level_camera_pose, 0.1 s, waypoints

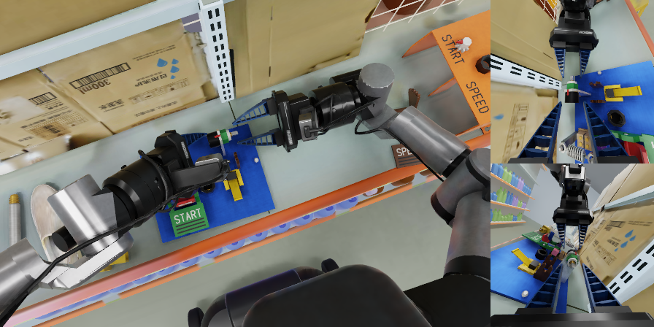R -8 762 210, -96 0 -29, -24 -55 80, 38. L -80 742 174, 51 65 56, 29 49 -82, 40. Camera 846, 0 98 19, 100 0 0
R498691303404500471476445580038 L480686294551565556529549418040

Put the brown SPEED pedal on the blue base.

R499691303404500471476446580039 L479685294550566556528549418040
